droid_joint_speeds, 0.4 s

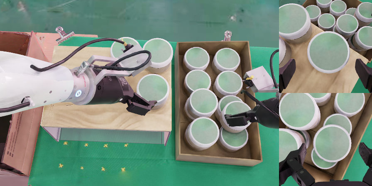R joints 101 -45 -78 75 -101 -69 94, 531 -251 158, 34 16 -93, 42 -91 0, 96. L joints -108 58 80 -78 90 58 -77, 547 27 262, 35 -50 -79, -82 -58 0, 96. Camera 235 28 969, 39 1 -92, 4 -100 0

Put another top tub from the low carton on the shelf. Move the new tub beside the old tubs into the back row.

[-0.06, -0.01, -0.01, -0.03, -0.02, 0.07, -0.03, 0.00, 0.03, 0.03, 0.01, 0.00, 0.04, -0.04, -0.02, 0.00]
